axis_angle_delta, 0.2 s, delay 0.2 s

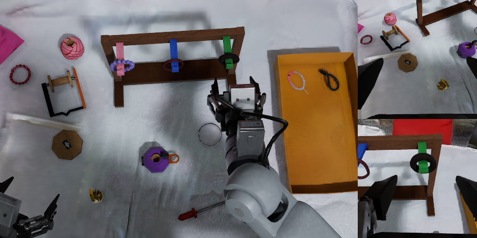R 558 -48 276, 89 9 -45, 10 -100 0, 73. L 304 332 278, 80 -21 -57, -29 -96 -4, 98. Camera 146 40 1229, 32 2 -95, 7 -100 0

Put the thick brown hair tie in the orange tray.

right position: 2.3 0.2 -1.3; rotation: -0.01 -0.39 0.92 2.7; gripper: 7.2
